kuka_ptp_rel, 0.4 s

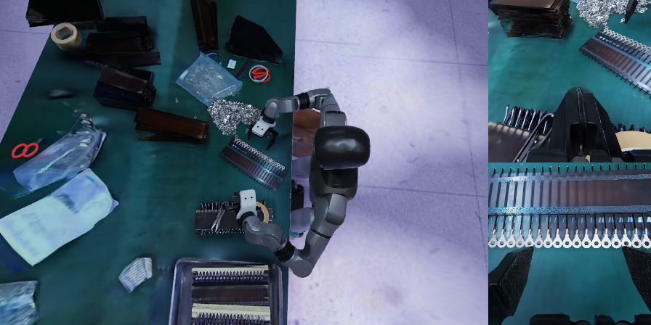R joints -8 -52 3 -23 16 43 59, 233 -147 49, 27 62 -74, 89 -46 -5, 81. L joints -35 64 -2 -28 -31 46 -57, 294 96 190, 41 -72 -56, -91 -30 -28, 0. Camera 243 301 1208, 3 -30 -95, -100 -10 -1

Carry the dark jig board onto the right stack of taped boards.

R: PTP_REL {A1 0.67, A2 0.94, A3 1.08, A4 2.47, A5 -0.87, A6 -3.07, A7 -0.78}
R: GRIP(82.0)
L: PTP_REL {A1 -19.15, A2 -7.89, A3 -23.72, A4 7.39, A5 11.63, A6 -1.28, A7 -4.44}
